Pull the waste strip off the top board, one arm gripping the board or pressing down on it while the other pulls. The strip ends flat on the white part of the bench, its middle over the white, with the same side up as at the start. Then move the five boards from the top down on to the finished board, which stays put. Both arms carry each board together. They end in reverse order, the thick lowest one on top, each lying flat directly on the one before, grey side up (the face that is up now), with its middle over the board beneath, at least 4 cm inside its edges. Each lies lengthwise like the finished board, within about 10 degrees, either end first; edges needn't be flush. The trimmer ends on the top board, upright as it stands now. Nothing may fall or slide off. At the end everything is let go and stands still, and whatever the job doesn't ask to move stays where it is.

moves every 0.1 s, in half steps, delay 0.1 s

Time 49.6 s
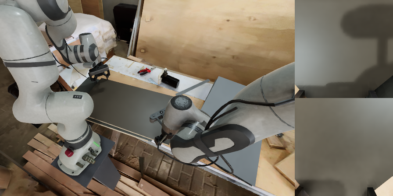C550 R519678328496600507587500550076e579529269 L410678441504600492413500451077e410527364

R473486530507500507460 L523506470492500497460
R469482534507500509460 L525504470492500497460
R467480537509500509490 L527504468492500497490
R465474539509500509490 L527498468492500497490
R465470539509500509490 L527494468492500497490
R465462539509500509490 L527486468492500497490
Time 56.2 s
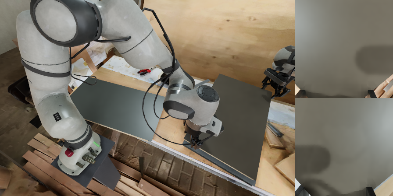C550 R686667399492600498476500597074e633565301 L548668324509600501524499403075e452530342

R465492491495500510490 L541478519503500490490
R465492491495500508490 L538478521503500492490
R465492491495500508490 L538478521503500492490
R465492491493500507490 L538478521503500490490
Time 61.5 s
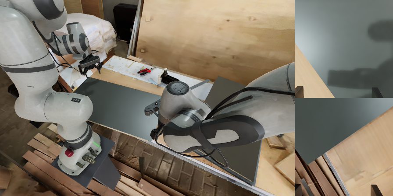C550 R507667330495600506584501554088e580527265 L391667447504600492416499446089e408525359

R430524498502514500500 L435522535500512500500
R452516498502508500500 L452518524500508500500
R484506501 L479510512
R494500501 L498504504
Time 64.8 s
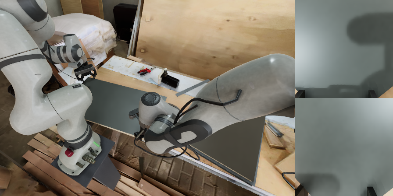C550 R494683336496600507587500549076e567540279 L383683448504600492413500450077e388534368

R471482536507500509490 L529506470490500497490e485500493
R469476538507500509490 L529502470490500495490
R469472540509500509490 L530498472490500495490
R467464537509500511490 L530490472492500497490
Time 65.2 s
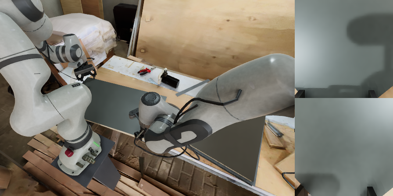C550 R494682336496600508587500549076e568540278 L383682448504600492413500450076e386534367

R467458535509500511490 L530484472492500497490
R467448533507500511490 L529476470492500497490
R467446531507498509490 L529474470490500495490e502484476
R469448530505498508490 L528476472492500495490e500486476
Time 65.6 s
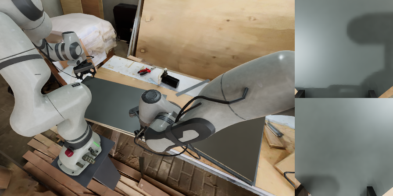C550 R494678337496600508587499549076e569538277 L383677448504600492413500450076e387532365

R468456525505500508490 L524480474492500497490
R468468525505500510490 L528492476492500497490
R470476528507500509490 L530498478492500497490
R469480530507498509490 L528504478492500495490
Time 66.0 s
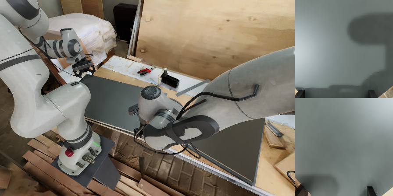C550 R494675336496600508587500549076e570537276 L382674448504600492413499450076e387531362

R469478530507500509490 L526504478492500495490
R469478530507500509490 L526504478494500496490
R469478530507500509490 L526504478494500498490
R469478530507500509490 L528504480494500498490
R467478529507500509490 L528502480494500498490
R467478529507500509490 L526502480492500497490
R467478529507500509490 L526502478492500497490
R469478530507498509490 L526502478492500497490
R469478530507498509490 L526504478492500497490
R469478530507498509490 L526504478492500497490
R475474530507498511490 L532500477492500497490
R481470531507498511490 L540496473492500497490
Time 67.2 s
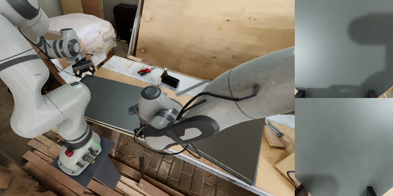C550 R494675336496600508587499549076e571536275 L383675448504600492413499450076e388531362

R498458528507498511490 L557486469492500495490
R508450525507498511490 L569478466492500495490
R528440522507498511490 L588470459492498497490
R540438523509496511490 L600468456492498497490
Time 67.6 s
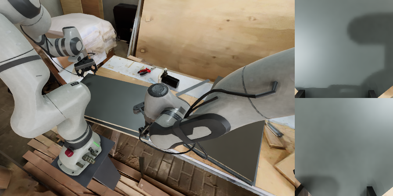C550 R506669336496600507586499550076e577530269 L393669446504600492414499449076e394527358

R556436523509496511490 L610466451492496497490e559470461
R560436523509494511490 L615466449492496497490
R564440523509494511490 L615472447492494497490
R566444526509494509490 L617476448492494495490
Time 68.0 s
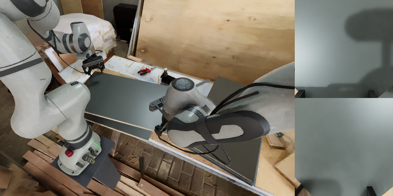C550 R524662334496600507585499553076e585524260 L408662442504600492415499447076e404523352

R568452526509492509490 L617482446492494495490
R568456528509492509490 L617486446492494495490
R570466532509492509490 L617492446492494495490
R569470534509490509490 L617496446494492496490
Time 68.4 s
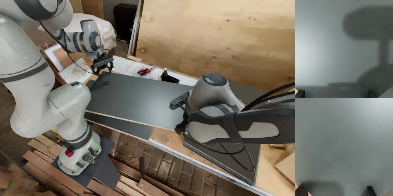C550 R547658334496600507582499557076e592520248 L426658435505600492418499443076e416520344

R569474536509488507490 L613500443494492496490
R569476538509488507490 L613500443494490496490
R569476540509488507490 L611502441494490496490
R569478544509486507490 L609500439494488496490
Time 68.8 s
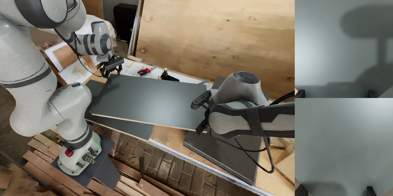C550 R573657335495600506577500564076e597518243 L443658426505600492423499436076e426520336

R568478546508484505490 L608498437497488494490
R568478548508484505490 L608496437497488494490
R566478548506482504490 L608496433497486494490e520502454
R566482550506482504490 L610494433497486494490e514502455
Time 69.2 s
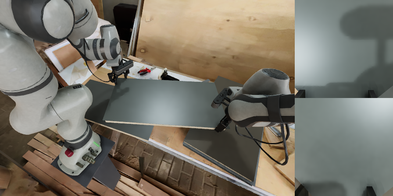C550 R592657339494600506571500571075e600518244 L455658417506600493430499429076e432520327

R564484554506480504490 L608494431497484494490
R560486555506480504490 L608492431497482492490
R559486557504478504490 L611488425497482492490
R555488557502478504490 L611486423497480492490
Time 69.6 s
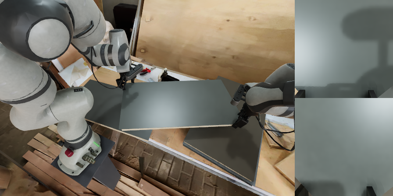C550 R615657345493600506561500580075e604520250 L468659404507600494440499420076e435522316

R553490559501476506490 L613484421497480492490
R549490560501476506490 L615484419499478492490
R547490564501474506490 L619482416499478490490
R543490564501474508490 L620482414499476490490e485512445
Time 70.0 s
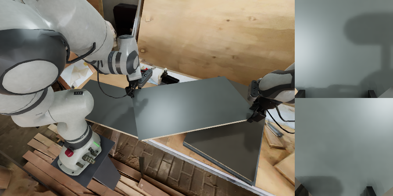C550 R636657354493600504547499588075e608523261 L481659389508600495454499411076e436525303

R539492565499474510490 L624480412499476490490e482512452
R535492565499472510490 L626476414499476490490
R527490566499472510490 L627474416501476490490
R523492562499474510490 L627474418501476488490
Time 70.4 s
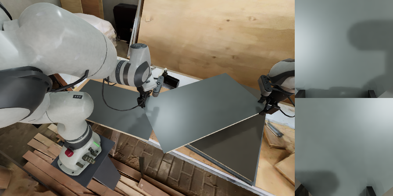C550 R656657367492600502528500596075e614530274 L498659370508600497473499404076e434529291

R517494560499474510490 L629476420501476488490
R511496559497474512490 L627474424503476488490
R507498559497474512490 L628476428503476488490
R505500555497474512490 L630476431503476486490e513514485
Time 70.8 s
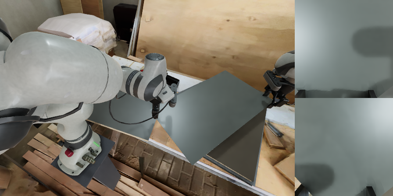C550 R668657378492600501512500599075e620538283 L512659355508600498489499401075e434532284

R500502550497474512490 L630480437503476486490e523514490
R498502548495476512490 L629480443503476488490
R496502546495476512490 L631482447503476488490
R494502544495476512490 L633484451505476488490
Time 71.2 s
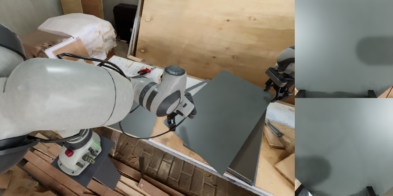C550 R678659389492600500494500600075e626549292 L528661339509600500506499400075e438537280

R489504537493476511490 L626486456505478488490
R483504531493478511490 L621484466505480488490
R480502520493484511490 L602484482505486488490
R479500514493486509490 L591484490505488488490
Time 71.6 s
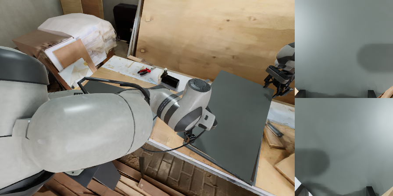C550 R685661398492600499479500598075e632560298 L545664326509600502521500402075e445545274

R472498504493490509490 L570482500505492490490
R470496499493494509490 L558480507505494490490
R467494491493498509490 L547478518505498490490
R465492491493498509490 L543476520505500490490
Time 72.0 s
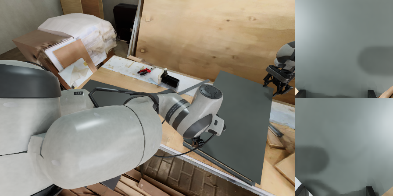C550 R687661400491600498477500597075e633564300 L548664324508600502524500403075e447548273

R463494491495498508490 L540476521505500490490
R463496491495498508490 L538476521505500490490
R463496489495498508490 L538476521505500490490
R463494489495498510490 L541476519505500488490
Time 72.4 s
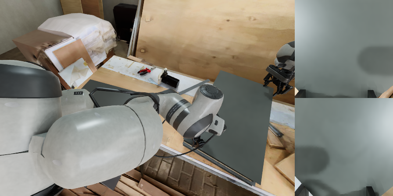C550 R687662400492600498477500597075e634564300 L548664324508600502524500403075e447548273

R463492489495498510490 L540476521505500488490
R463492491495498510490 L540476521505500488490
R463494491495498510490 L539476519505500490490
R463494491493498509490 L539476519505500490490
R461504491493498509490 L541484519505500488490
R461512489493498509490 L540494521505500488490
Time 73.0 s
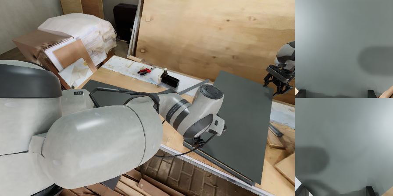C550 R686662400491600498476500597075e634565300 L548665324508600502524500403075e448548273

R463518489495498510490 L542500522505500488490
R463514491495498508490 L542498524505500488490
R465508491495498508490 L542490522505500490490
R467506491495498508490 L541486519505500490490
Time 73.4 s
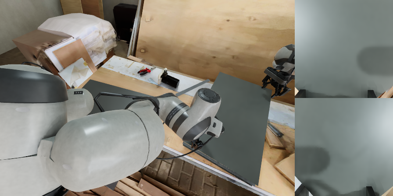C550 R686666400492600498477500597074e634566301 L548669324508600502524500403075e449549272

R488502497498498504514 L519490508502500494514
R510498503500498500500 L498496496500500498500
R529492514503498490514 L483494489497500508514
R500500500500500500509 L500500500500500500507
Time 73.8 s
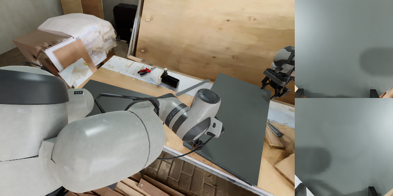C550 R688667400494600498476501597088e634567301 L546669324506600502524500403089e449550272

R500500500500500500500 L500500500500500500500
R498504500 L498506498
R507496509 L493504491
L506496497
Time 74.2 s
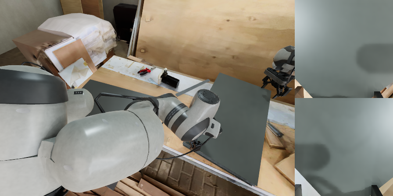C550 R688666400494600498476501597088e634567301 L546670324506600502525501403089e449550272

L502498496
L502498496
L502498496
R515500509502498494500 L497490488498502506500
R531496519505498488500 L490484479495502512500
R519468510503500490500 L491456489495502510500
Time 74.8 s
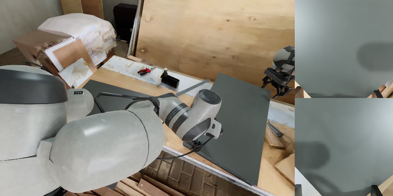C550 R692666402499600500475499597088e633565300 L545667322501600500523500403089e447548273

R498440498 L494436503
R466434477498506500500 L476438528500506500500
R447454463498512500500 L456456544500510500500
R416482445500518500500 L436468573500516500500
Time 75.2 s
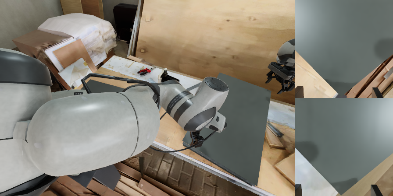C550 R686655399498600500480500598088e629557297 L541657327501600500520500402089e443542276

R401486436500520500500 L426464590498520498500
R386492424500522500500 L415476599498522498500
R382498428502524500500 L411494601498524498500
R382504428502524500500 L411504601498524498500
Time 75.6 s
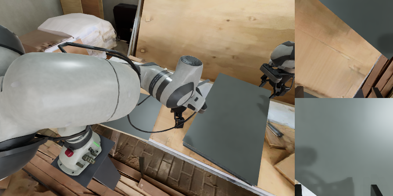C550 R663653386497600500496500600088e619539285 L524652348501600500503499400089e437535283

R382502428500524500500 L411500599498524498500
R381498432500524500500 L409498599498526498500
R379500436502522498500 L410500597498526498500
R379500438502522500500 L410502595498524496500
